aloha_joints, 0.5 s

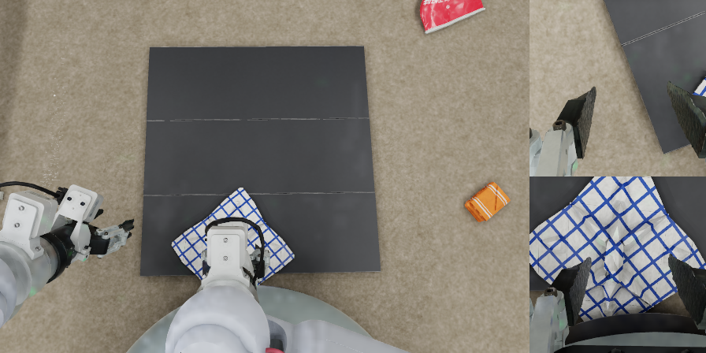R joints -54 73 -35 101 88 -19 83, 265 3 113, 25 -2 -97, -10 -100 -1, 64. L joints 27 -29 57 -106 -81 29 -31, 340 217 117, 30 -14 -94, -43 -90 0, 59. Camera 287 -38 732, 17 -3 -99, -9 -100 2
[0.475, -0.513, 0.999, -1.851, -1.420, 0.498, -0.549, 0.58, -0.945, 1.266, -0.618, 1.766, 1.536, -0.335, 1.442, 0.63]

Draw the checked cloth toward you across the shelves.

[0.427, -0.511, 1.051, -1.853, -1.436, 0.475, -0.549, 0.60, -0.938, 1.312, -0.623, 1.735, 1.537, -0.329, 1.462, 0.63]
